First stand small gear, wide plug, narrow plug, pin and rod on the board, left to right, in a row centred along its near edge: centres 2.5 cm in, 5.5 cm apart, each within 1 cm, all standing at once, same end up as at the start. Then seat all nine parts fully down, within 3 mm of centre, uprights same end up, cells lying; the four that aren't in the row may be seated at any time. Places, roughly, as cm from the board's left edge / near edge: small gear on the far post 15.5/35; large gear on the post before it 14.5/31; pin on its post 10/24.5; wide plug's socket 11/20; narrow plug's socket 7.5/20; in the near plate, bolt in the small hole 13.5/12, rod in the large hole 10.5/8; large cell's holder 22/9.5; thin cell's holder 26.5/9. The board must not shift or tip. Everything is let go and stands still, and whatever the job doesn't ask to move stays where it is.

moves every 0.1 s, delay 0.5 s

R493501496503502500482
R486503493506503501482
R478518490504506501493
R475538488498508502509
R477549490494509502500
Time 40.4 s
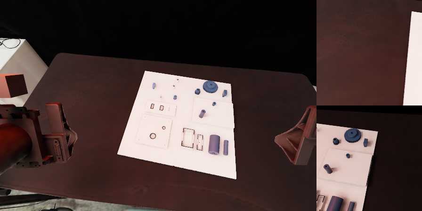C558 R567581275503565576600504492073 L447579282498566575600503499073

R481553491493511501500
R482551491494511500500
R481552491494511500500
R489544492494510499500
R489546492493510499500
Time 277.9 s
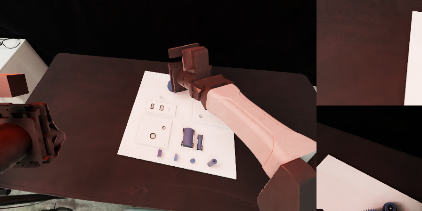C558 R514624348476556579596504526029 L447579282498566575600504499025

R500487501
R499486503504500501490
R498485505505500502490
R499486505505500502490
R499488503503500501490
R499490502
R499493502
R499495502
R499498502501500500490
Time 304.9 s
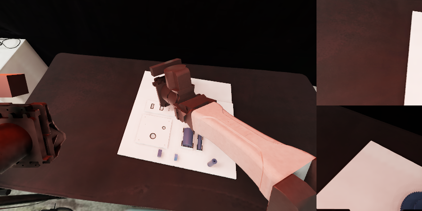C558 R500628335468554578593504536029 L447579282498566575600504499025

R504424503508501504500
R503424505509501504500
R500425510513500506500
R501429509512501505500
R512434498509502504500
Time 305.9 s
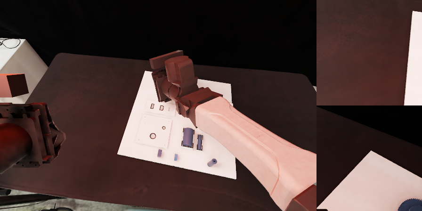C558 R500619335468554578593504536026 L447579282498566575600504499025

R542462473503508501500
R535461481504507502500
R535458481505507502500
R537460477505507502500
R541463471503508501500
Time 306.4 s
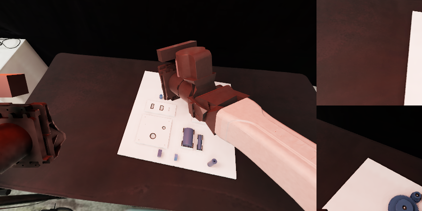C558 R506606326469551580594505533026 L447579282498566575600504499025

R533466480504506501500
R533465480505507502500 L508499497502500499505
R535467475504507501500 L516498494505501499505
R540467469503508501500 L522496490507501498500
R532467479504506502500 L516498490505500498500
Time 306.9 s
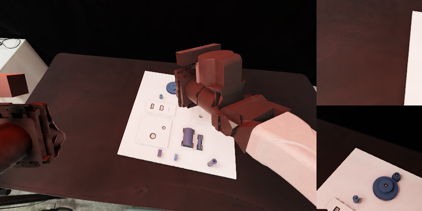C558 R517600317475553581596505527026 L447579282498566575600504499025

R532466479505506502500 L519506492503499498500
R534470475503507501500 L525515493502500499500
R539472468502507501500 L533522491501501498500
R530472478504506501500 L521517492
R529470478505506501500 L520516493501498499500
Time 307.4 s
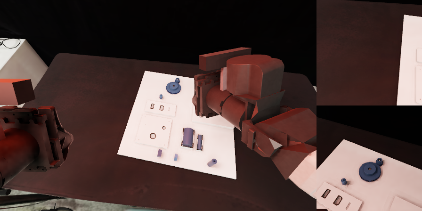C558 R527594308480554582598504520026 L453577280501562579600503496029

R530473474503505501500 L525517494502499499500
R536474467502505501500 L533522492502501499500
R528474476504504502500 L521518492
R526474477505504501500 L519520493500498499500
R526477474503503501500 L523522495500498499500
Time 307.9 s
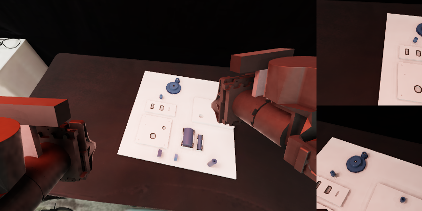C558 R536588300485554583599505515026 L463583278505560580600502492029

R532479468502504500500 L530529492499500500500
R526477475504503500500 L523528493
R525473475505502500500 L522528493498499501500
R527472474504502500500 L526525494500499500500
R531468472504503500500 L532528491500501500500
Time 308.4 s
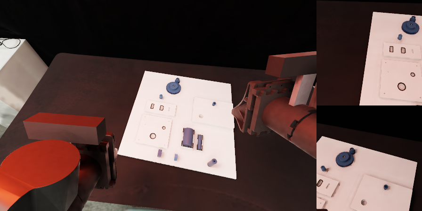C558 R546584291491557582600504508026 L476588276510556582599500488029

R522468480506502500500 L521525492
R520463481508501500500 L520524492500499501500
R522459478509501499500 L525522493501499500500
R526457475510502499500 L531525490501501500500
R520471481507501499500 L522530491
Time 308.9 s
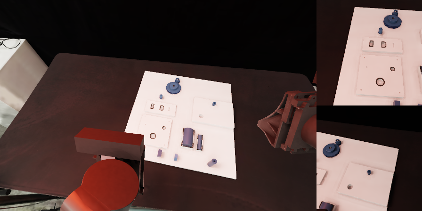C558 R557580281498560580600505499026 L490597274514556582598500483029

R513488487503500499500 L513529492499499502500
R509502491499499499500 L506527494498499503500
R507501493 L503520495499499503500
R504506497499499500500 L499517497498499503500
R502509499 L496516497498500503500
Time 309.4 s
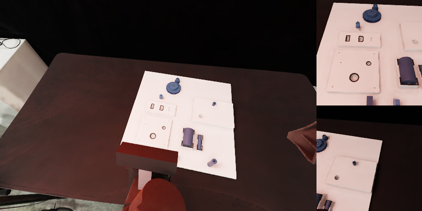C558 R565574274502560580600505493026 L502604271519554582598499478029

R501511500498499500500 L495516498498500503500
R501509501 L494516498498500503500
R500505501500500500500 L495516497498501503500
R500504501 L495515497498501503500
R501504501501501500500 L495515498497501503500
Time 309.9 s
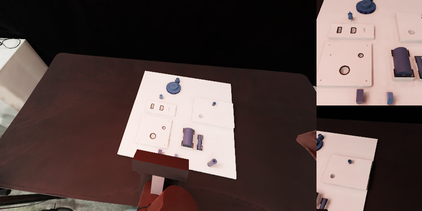C558 R567577274503563578600505493026 L504609270517555582598501478029

R500504501501501500500 L495515498497501503500
R500502499 L495513499497501503500
L495511498498501503500
R501497497 L496510498498501502500
R501497498 L496510498498501502500
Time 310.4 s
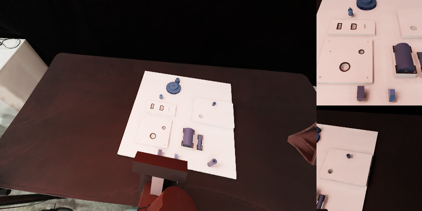C558 R567581275503565576600504492026 L504612270517556581598502478029

R501497497 L496510498
R501497497 L497509498
R501497497 L497509498
R501496497 L497509498
R501496497 L497509498
R501496497 L497509498
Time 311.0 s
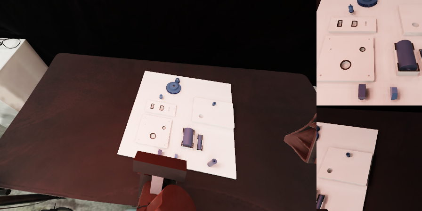C558 R567582276503566575600505492026 L503613270517557581598502478029

R501496497 L497509498
R501496497 L497508498
R501496497 L498505499
R501494497 L499502500
R500494498
R500494499
R500495498
R500495498
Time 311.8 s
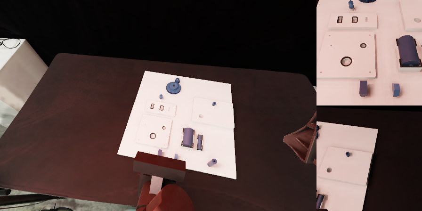C558 R567583276503567575600505492026 L503615270516558580597504478029

R500495498
R500495498
R500495498
R500496499
R500498500
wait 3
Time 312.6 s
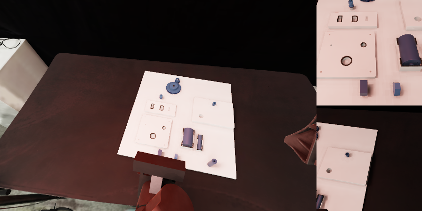C558 R567582275503565576600505492026 L503615270516558580597504477029

L504494513502500499500
L508488526503499497500
L510485528503499497500
L513481537504500496500
L514481541505501495500
L510486537504501497500
L506497521502502499500
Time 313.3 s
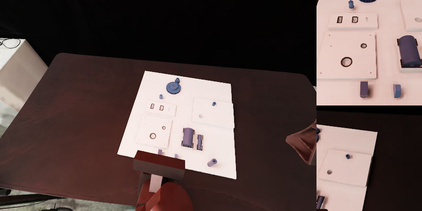C558 R567581275503565576600505492026 L502617272515559580598504478029

L505503510501503500500
L504505505500502500500
L501508503
L499509501499501501500
L498508500
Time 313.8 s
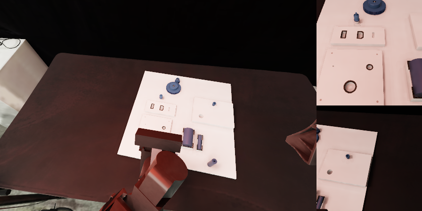C558 R567581275503565576600505492026 L503617284515557581598503480029

L499509499
L500509500499501501500
L500510499
L500510499
L500508499499501501500
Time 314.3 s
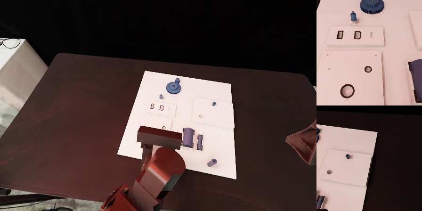C558 R567581275503565576600505492026 L503620285516557581598503478029

L500505500
hold
hold
hold
hold
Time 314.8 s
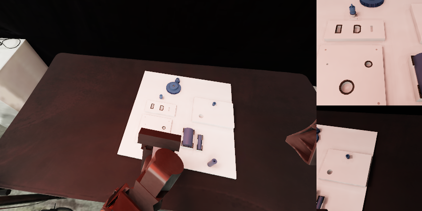C558 R567581275503565576600505492026 L503623285516558580597504478029

L501500500500500500470
L501499500500500500470
L501499500500500500485
L501499500500500500492
L501499500501500500492
L501499500501500500492
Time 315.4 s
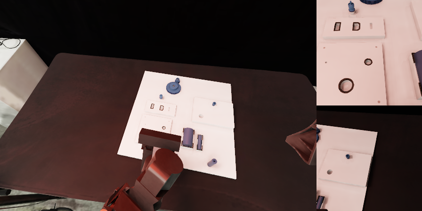C558 R567581275503565576600505492026 L503624285516558579597504477015

hold
hold
hold
hold
L501492500501500499492
L501485502503500497492
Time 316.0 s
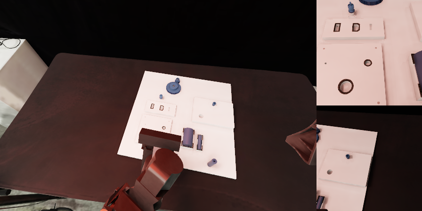C558 R567581275503565576600505492026 L503623285517558580597504477009

L502477503505500496492
L503470503506500495492
L506452509507500494492
L508438515507500494492
L511448531504499496492
L512458546503499496492
L508476542501499498492
L505492539497500500492
L506494539497501500492
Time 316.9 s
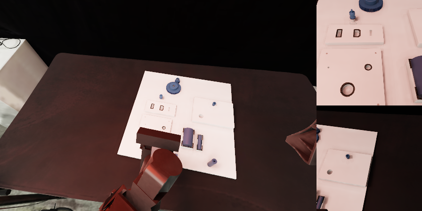C558 R567581275503565576600505492026 L503618285517558580597504477009

L509484547499501498492
L508480535501501498492
L508480535
L508483538500501498492
L507485546499501498492
